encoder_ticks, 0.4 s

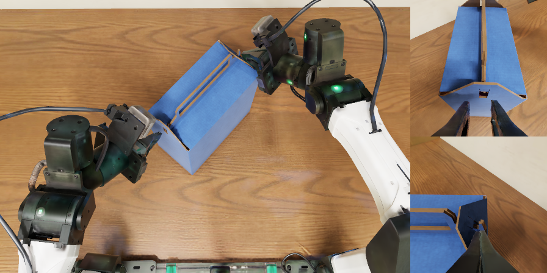R joints 14 95 77 -16 -32 -19, 445 -54 251, 56 67 -48, 77 -64 -1, 0. L joints -8 52 54 -39 29 19, 268 138 266, 64 -55 -54, -64 -76 2, 22. Camera 53 36 883, 32 0 -95, 0 -100 0
2207,3126,2928,1865,1687,1828,0,1962,2636,2660,1608,2380,2260,22

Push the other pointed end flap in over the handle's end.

2207,3126,2928,1865,1687,1828,0,1965,2639,2659,1602,2385,2276,22
